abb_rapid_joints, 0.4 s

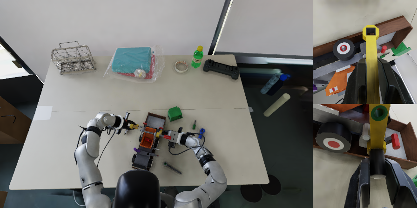R joints -38 -54 48 21 27 -16 36, 343 -98 39, 45 77 -46, 88 -29 38, 18. L joints -97 39 -137 51 103 42 53, 369 57 84, 9 -66 -74, 88 -30 37, 14. Camera -5 -37 995, 48 -2 -88, -3 -100 1
T_ROB_R: MoveAbsJ [-37.7,-53.8,47.5,21.2,27.5,-15.8,35.5], vmax, fine, tool0;
T_ROB_R: g_MoveTo 18.1;
T_ROB_L: MoveAbsJ [-97.1,39.3,-137.1,50.8,103.2,42.1,52.7], vmax, fine, tool0;
T_ROB_L: g_MoveTo 13.8;

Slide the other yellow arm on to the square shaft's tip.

T_ROB_R: g_MoveTo 0.0;
T_ROB_L: MoveAbsJ [-97.1,39.1,-137.2,51.2,102.8,42.1,52.6], vmax, fine, tool0;
T_ROB_L: g_MoveTo 0.0;
